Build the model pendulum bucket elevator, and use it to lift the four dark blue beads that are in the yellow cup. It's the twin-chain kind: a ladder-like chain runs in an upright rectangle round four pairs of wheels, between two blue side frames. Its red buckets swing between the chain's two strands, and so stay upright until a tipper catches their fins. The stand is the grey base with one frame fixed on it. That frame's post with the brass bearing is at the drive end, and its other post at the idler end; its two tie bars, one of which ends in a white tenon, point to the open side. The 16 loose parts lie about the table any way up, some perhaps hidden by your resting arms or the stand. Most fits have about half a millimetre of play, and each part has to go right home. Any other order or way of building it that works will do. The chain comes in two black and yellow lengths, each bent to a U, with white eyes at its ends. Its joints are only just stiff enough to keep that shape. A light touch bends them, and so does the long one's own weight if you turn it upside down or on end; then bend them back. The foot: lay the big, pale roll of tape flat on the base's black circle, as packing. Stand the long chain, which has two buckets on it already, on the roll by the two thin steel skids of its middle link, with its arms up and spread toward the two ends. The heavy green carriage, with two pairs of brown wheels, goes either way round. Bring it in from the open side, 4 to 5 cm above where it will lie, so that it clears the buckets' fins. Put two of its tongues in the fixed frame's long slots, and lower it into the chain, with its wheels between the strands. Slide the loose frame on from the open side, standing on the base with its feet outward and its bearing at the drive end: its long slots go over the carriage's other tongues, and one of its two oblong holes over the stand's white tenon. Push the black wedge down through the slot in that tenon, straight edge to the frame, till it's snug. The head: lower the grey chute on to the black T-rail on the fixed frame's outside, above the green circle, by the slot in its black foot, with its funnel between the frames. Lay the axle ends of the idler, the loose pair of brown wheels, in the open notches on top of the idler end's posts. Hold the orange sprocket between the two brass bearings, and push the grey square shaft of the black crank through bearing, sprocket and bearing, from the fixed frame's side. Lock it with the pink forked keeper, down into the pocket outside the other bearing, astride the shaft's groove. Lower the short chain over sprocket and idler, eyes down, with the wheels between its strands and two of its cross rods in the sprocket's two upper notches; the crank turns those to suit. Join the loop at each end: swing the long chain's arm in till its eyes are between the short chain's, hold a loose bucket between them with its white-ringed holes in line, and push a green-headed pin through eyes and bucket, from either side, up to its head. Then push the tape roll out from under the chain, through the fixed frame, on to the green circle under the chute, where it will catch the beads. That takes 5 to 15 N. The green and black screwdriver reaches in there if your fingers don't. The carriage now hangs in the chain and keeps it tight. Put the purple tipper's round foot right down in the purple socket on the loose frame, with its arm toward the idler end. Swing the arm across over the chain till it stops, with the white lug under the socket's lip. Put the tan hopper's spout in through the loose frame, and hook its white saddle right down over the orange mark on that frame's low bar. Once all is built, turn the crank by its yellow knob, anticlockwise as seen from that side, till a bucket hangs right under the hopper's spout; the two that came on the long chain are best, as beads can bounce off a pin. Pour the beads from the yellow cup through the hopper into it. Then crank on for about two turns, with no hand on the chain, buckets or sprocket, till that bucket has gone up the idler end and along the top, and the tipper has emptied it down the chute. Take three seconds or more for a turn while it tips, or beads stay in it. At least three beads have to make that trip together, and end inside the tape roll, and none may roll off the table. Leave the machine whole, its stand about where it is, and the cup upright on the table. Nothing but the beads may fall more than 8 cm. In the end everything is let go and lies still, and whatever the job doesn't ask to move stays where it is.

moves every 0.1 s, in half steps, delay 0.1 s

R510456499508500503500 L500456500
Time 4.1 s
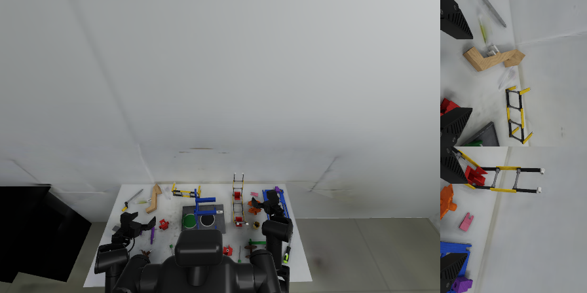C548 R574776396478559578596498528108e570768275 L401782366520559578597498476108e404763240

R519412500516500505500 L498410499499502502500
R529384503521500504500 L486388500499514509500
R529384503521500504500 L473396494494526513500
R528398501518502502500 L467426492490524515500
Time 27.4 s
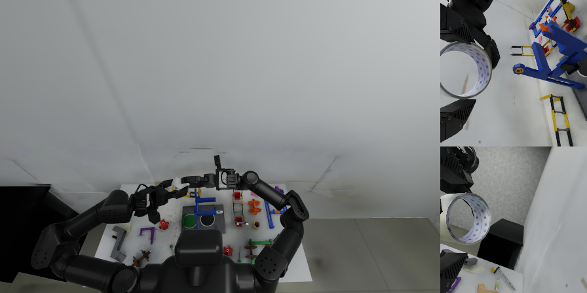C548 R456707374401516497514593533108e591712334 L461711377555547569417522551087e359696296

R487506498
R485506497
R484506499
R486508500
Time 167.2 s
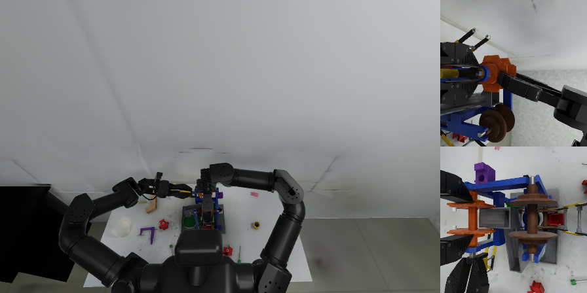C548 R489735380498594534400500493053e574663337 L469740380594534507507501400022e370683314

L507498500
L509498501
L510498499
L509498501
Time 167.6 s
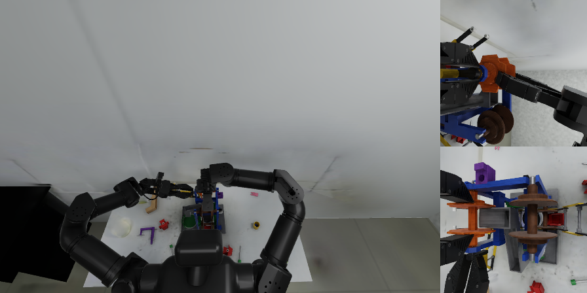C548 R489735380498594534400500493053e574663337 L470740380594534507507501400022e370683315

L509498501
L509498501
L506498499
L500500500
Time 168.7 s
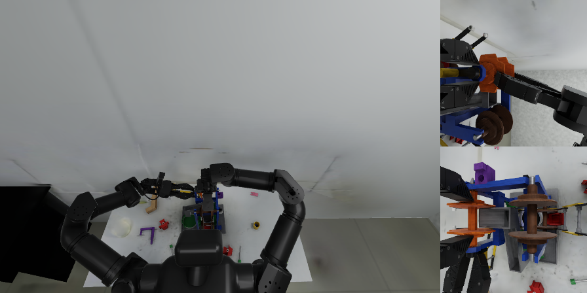C548 R489735380497594534400500492060e575663337 L472740380594534507507501400030e371683315

hold
hold
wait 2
R500478493 L490500501
R503460485 L481502500
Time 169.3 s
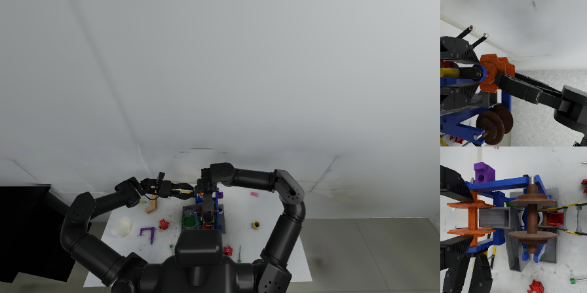C548 R489735380497594534400499493062e575663336 L471740380594534507507501400033e370683315

R501464491 L483502501
R500470493 L491502506
R502472489 L495502511
R501468491 L497504512
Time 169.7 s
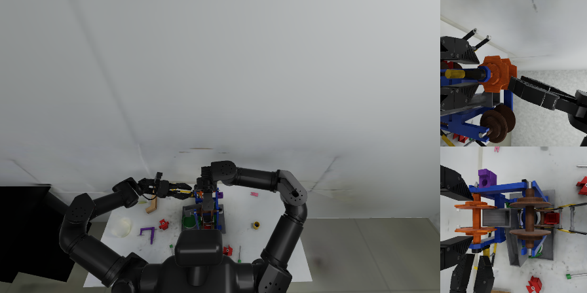C548 R489728377497594533400499493062e575661335 L468740381594534507507501400033e370683314

R502474494 L499502509
R501486498 L501502510
R502494501 L502502511
L504504512
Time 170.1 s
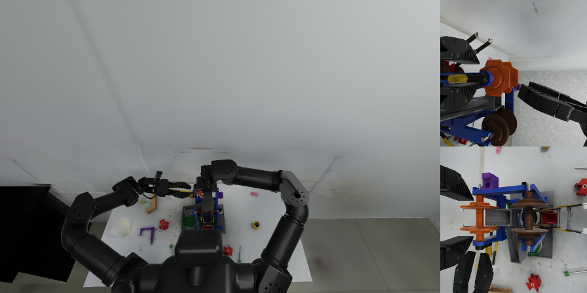C548 R489724376496594534400499492062e576659334 L467741383594534507507501400033e371684316

L502504511
L506502506
L509500504
L513498502
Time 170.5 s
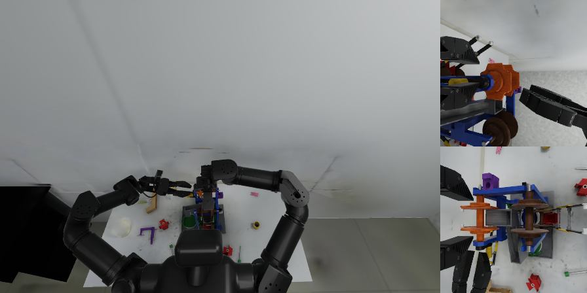C548 R489724376496594534400499492062e576659334 L467742385594534507507501400033e372684317

Re496488495 L513500502
Re496490495 L509500501
L506500499
L504500501
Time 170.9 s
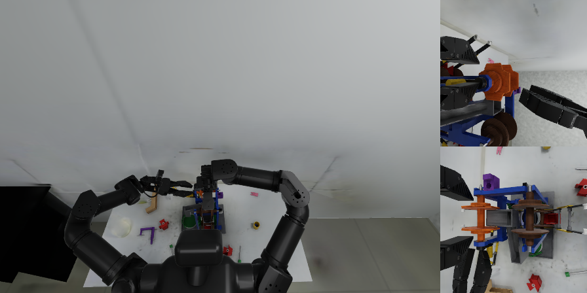C548 R489724376497594534400499493062e576658333 L469742385594534507507502400033e372684318

hold
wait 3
R528502509501514506472 L482492498
R557502516500528512472 L462484496
R547502512499520509479 L465488499
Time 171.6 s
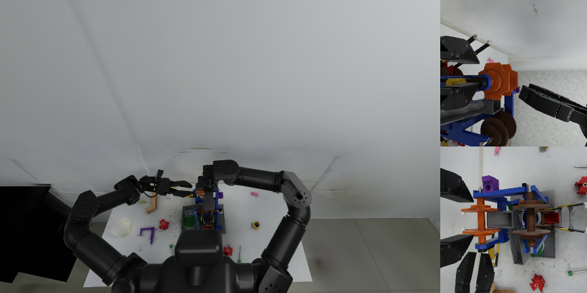C548 R493724378496594534400496499049e578659332 L467741384594534506506501400034e372684317

R547502512501520510493 L458498494499500504500
R559502515500528514500 L443504484500502507500
R549502513499522509500 L454502489
R539508509498518506500 L458514484499502509500
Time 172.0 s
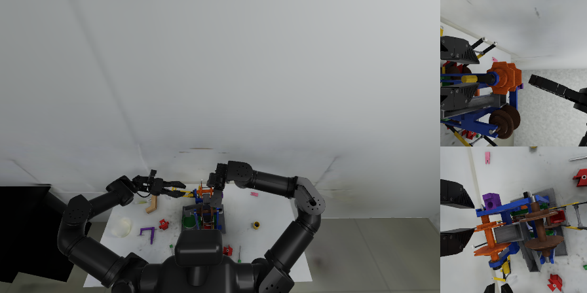C548 R503724381495594535402488516035e589662327 L459740383593536506506501400034e368684312

R543514511497522508500 L449528471498504513500
R548516515498524511500 L443530470498504513500
R545526515497524508500 L444528468497504515500
R546536514494526506500 L443530467499504516500
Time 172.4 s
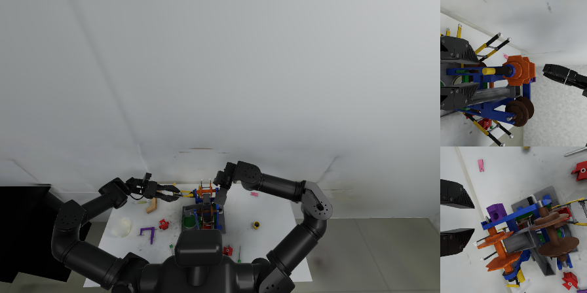C548 R510726383494594535406484529035e595665324 L450744378590543503503501400034e365684307

R543540511492524504500 L446528469500504514500e479518460
R542542513494524506500e521534497 L446530469498504513500e479522460
R542546513494526506500e520536499 L446526469498504513500
R538546511492524504500 L448526470500504514500
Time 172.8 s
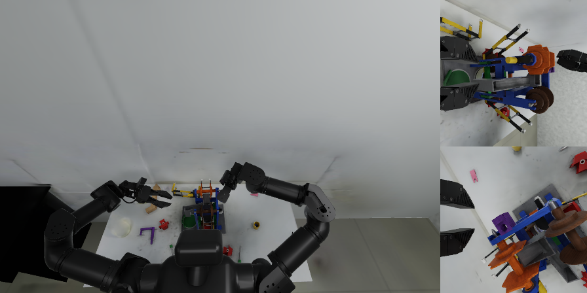C548 R520734387497595532414481548035e599670322 L438752371584554499499500400034e361687299

R542548513492526504500 L470514483500502507500
R548552517491530506500 L492502495
R540544512492524504500
R540544512492524504500
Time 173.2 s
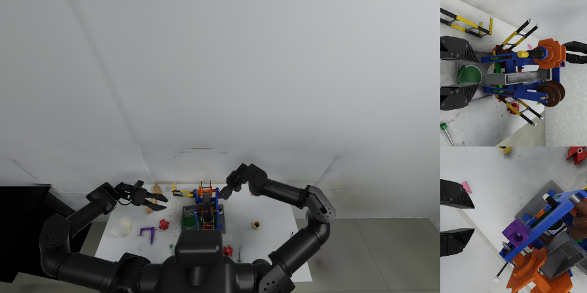C548 R529743390499596528425481564035e602675322 L433754368582558498498500400034e359688296

R545548515491528506500
R542544513492524504500
R541544515494524506500
R546548518493528507500
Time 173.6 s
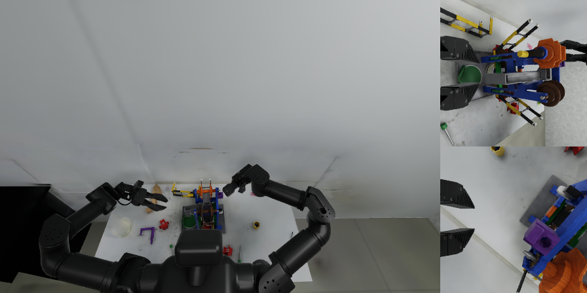C548 R536751394500597524438481576035e604678321 L433754368582557498498500400034e359688295

R542544513492524504500
R540544512492524504500
R545548515491528506500
R543544511492524504500
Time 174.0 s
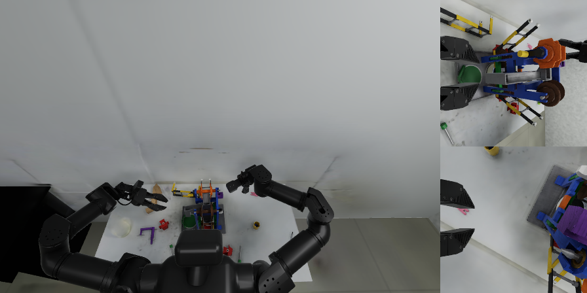C548 R544759397500598519453483587035e605682321 L433754368582557498498500400034e359688295

R542544513492524504500
R545550515492528504500
R542544513492524504500
R540544512492524504500
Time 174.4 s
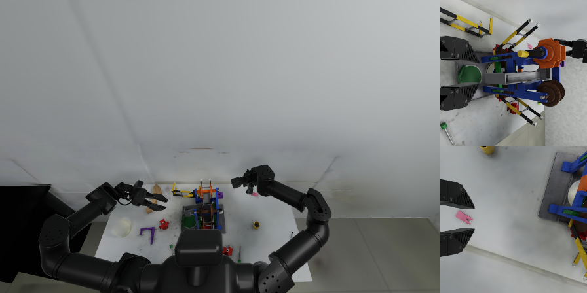C548 R553768400499599515470486594035e605685322 L433754368582557498498500400034e359688295

R546548518494528506500
R539542514494524506500e498528506
R537542513492524504500
R544548517491530506500
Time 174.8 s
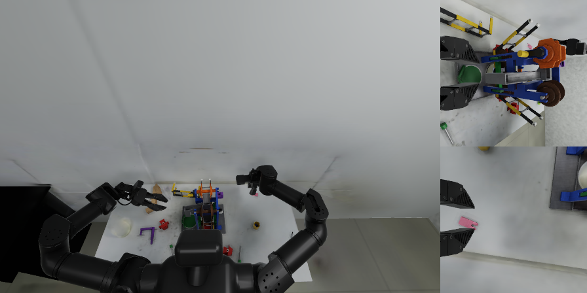C548 R561776403498599510487489599035e605689323 L433754368582557498498500400034e359688295

R539542514492524504500
R539540514495524504500
R537540517495524504500
R539540514492524504500
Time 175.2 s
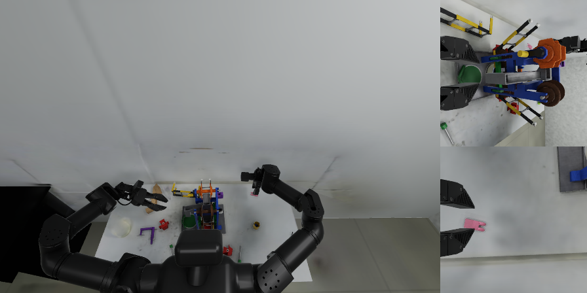C548 R568783406496600507503493600035e603693325 L433754368582557498498500400034e359688295

R521524509496514502500
R516518508498510503500
R514520507498510503500
R520522506496512502500
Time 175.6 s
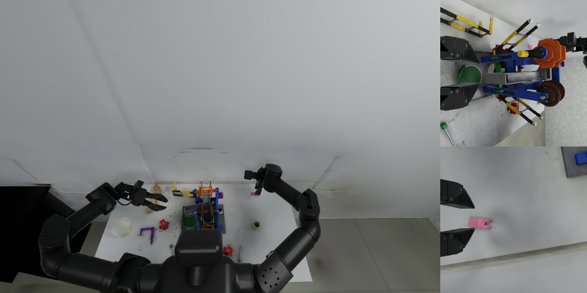C548 R573789408494600504515497599035e602695327 L433754368582557498498500400034e359688295

R514518504496510502500
R511512505499508502500
R508510503499506502500
R506510502499506502500
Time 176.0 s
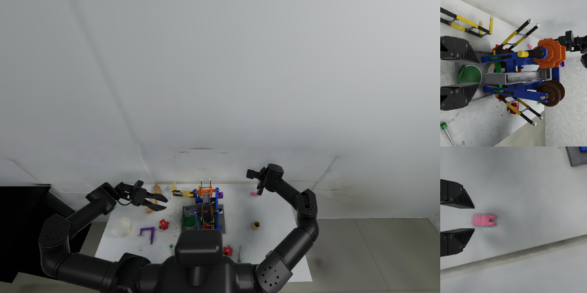C548 R577792410493600503523499597035e600697328 L433754368582557498498500400034e359688295

R508510503497506501500
R508510503
R506508502499504502500
R503506499
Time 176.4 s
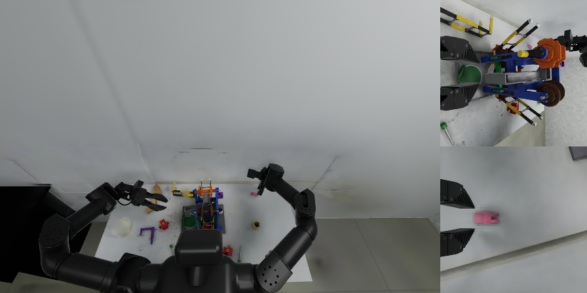C548 R578794411493600502526500597035e599698329 L433754368582557498498500400034e359688295

hold
hold
hold
R498516499
R499530497
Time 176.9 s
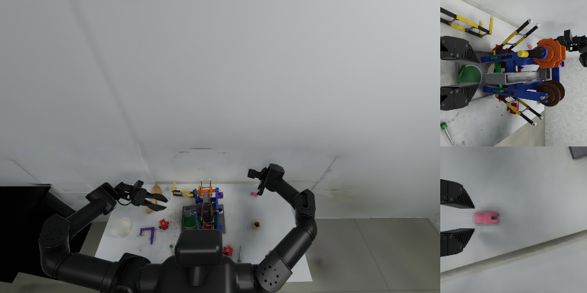C548 R579795411492600502527500596035e599699329 L433754368582557498498500400034e359688295

R498524496
R497522498
R497522501
R497524498
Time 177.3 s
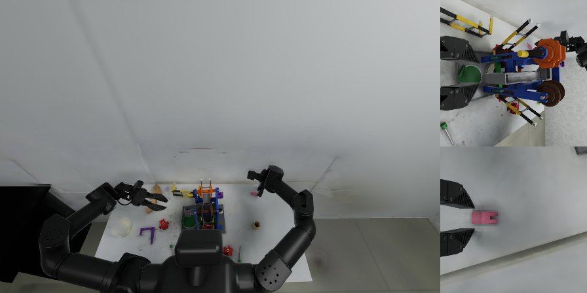C548 R579799411492600503527499596035e599700329 L433754368582557498498500400034e359688295

R498514499
R497512501
R497514501
R496516499
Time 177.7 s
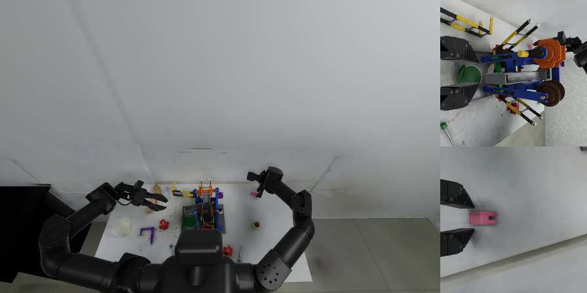C548 R578803410492600502527500596035e598702330 L433754368582557498498500400034e359688295

R497516501
R497514501
R498510499
R498504499
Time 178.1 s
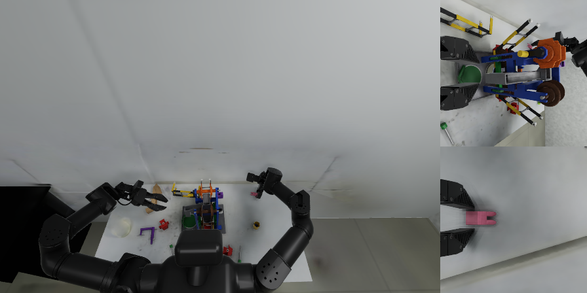C548 R578806410492600502527500596035e597703331 L433754368582557498498500400034e359688295

hold
hold
hold
R497500501500500500464
R498500499500500500464
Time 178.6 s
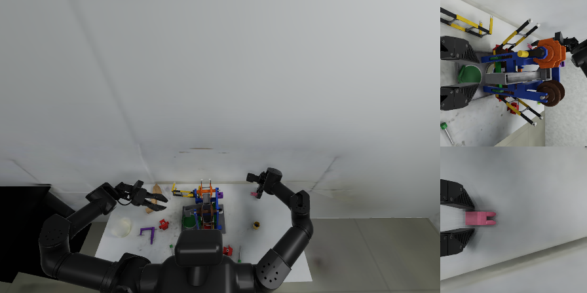C548 R578806410492600502527500596031e597704331 L433754368582557498498500400034e359688295

R500500500500500500474
R501500498500500500477
R501500498500500500477
R500500500500500500477
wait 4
R500474500
R500448500
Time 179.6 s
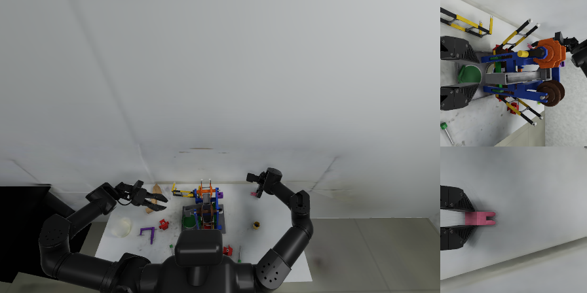C548 R578805410492600502527500596023e598703330 L433754368582557498498500400034e359688295

R496430502506494499490
R491428499511488498490
R483442493518480498490
R477452492526472498490
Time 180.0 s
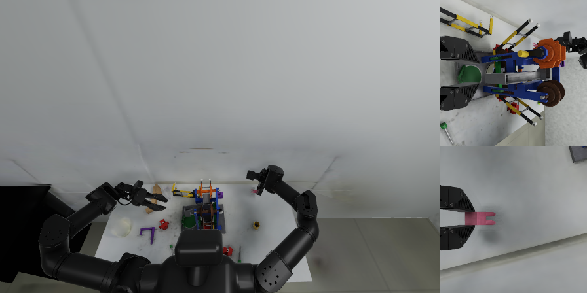C548 R576793410493600507521494598023e602698326 L433754368582557498498500400034e359688295

R474464488527470499490
R473466487526470498490
R473468487527470496490
R472466489528470497490
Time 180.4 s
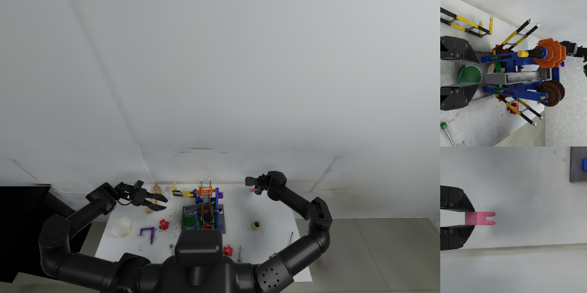C548 R572785409492597525500475597023e610696316 L433754368582557498498500400034e359688295

R473468487527472499490
R473468487526472498490
R473470487527472496490
R473468487527470496490
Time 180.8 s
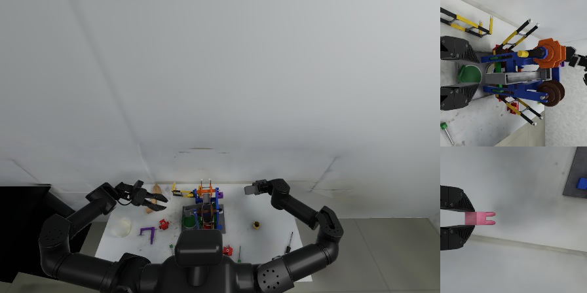C548 R566779407488590542480457588023e616696306 L433754368582557498498500400034e359688295

R472470484526470498490
R474468488527472499490
R476470486526472498490
R476470486526472498490
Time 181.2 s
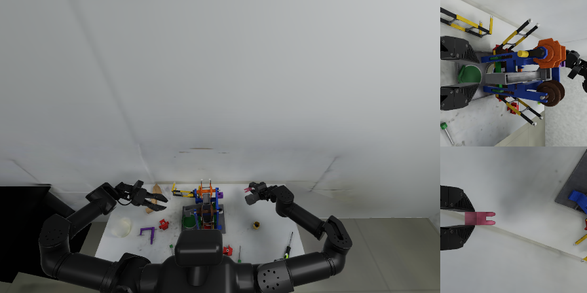C548 R561773406480582554464443574023e619698298 L433754368582557498498500400034e359688295

R474468488527472496490
R474470488527472496490
R473470487526472498490
R476470486526472498490
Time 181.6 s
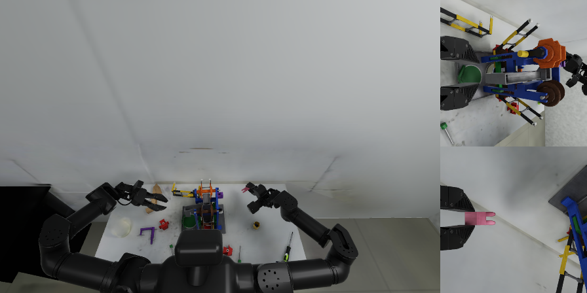C548 R555765404468570565447431549023e621699290 L433754368582557498498500400034e359688295

R474470488527472496490
R476470489527472496490
R476470489526472498490
R479468491526474498490
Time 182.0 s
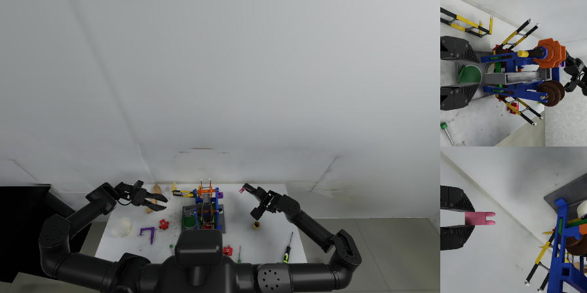C548 R548759401455557569438425523023e622700285 L433754368582557498498500400034e359688295

R491480496516486498490
R500492500506496499490
R503498502
hold
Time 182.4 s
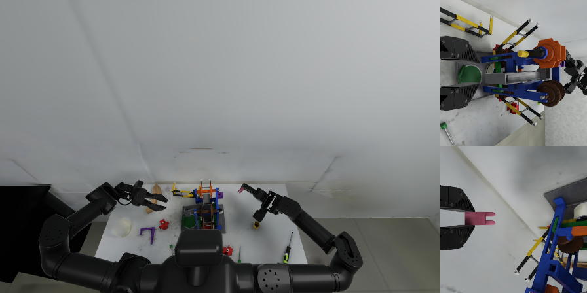C548 R546756400450552569436424510023e622700284 L433754368582557498498500400034e359688295

hold
hold
R491484496511488498490
R478472493524476497490
R477468492528472497490
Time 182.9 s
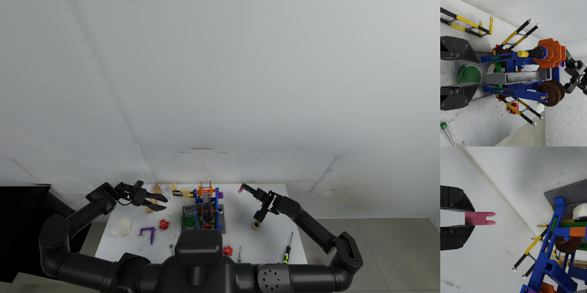C548 R545754399446548569435424501023e622700284 L433754368582557498498500400034e359688295

R476470489526472498490
R478470490527474496490
R475468491527474496490
R473468490527472496490
